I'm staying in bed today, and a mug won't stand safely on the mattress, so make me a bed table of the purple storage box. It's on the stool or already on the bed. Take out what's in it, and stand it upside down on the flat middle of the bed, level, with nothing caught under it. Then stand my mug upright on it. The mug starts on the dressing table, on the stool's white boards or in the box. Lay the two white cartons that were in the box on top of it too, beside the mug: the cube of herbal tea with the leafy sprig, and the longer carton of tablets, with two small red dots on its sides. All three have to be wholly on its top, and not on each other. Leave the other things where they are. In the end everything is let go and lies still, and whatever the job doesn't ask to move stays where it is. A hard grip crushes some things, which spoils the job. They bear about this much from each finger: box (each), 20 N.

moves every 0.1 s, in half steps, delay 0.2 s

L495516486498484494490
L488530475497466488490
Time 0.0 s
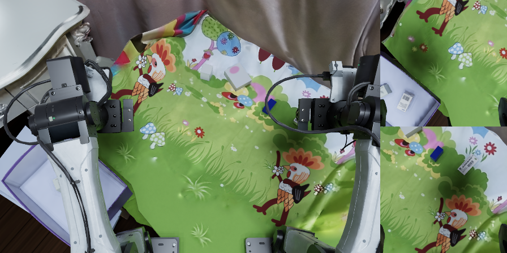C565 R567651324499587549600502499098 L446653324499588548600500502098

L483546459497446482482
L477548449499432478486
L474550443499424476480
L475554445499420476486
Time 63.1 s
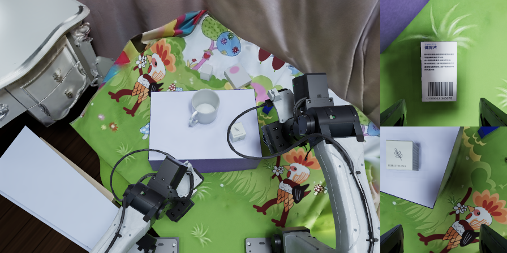C565 R548674320487594531594501534066 L485714290525594523568499427064

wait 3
L496524500
L492546500500504500500
L494560500
L504558506496504502500
L512552507496504502495
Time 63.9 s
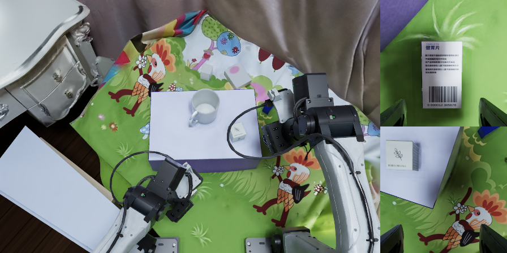C565 R548674320487594531594501534066 L485718291525594525569500427064

L512550503492504502495
L506532498492502502495
L504516494496502502495
L504506494498502500495
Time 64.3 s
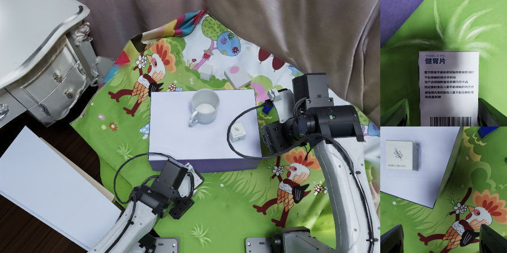C565 R548674320487594531594501534066 L486727293525594524568500427059

L504504496498502500495
L504502498498500500495
L504502498498500500495
L504502498498500500495
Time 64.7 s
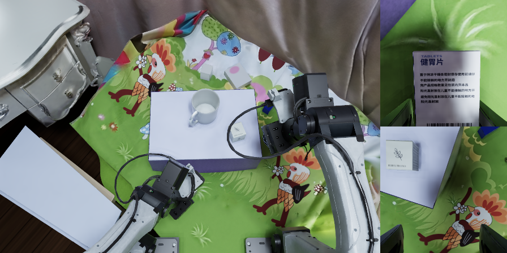C565 R548674320487594531594501534066 L486728293525594523568500427051

L502502498498500500495
L502500500500500500495
L502500500500500500495
L500500500500500500495
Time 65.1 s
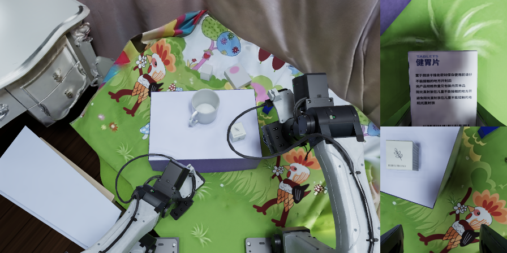C565 R548674320487594531594501534066 L486728292525594522568500426044

L500500502500500500495
L500496502500500500495
L498490500500500500495
L498468500500500500495
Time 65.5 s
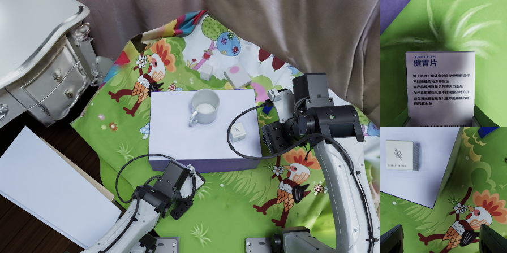C565 R548674320487594531594501534066 L486728292525594522568500426037

L500446502500500500495
L507416514506500496495
L513398523510500493495
L511422521512500493495
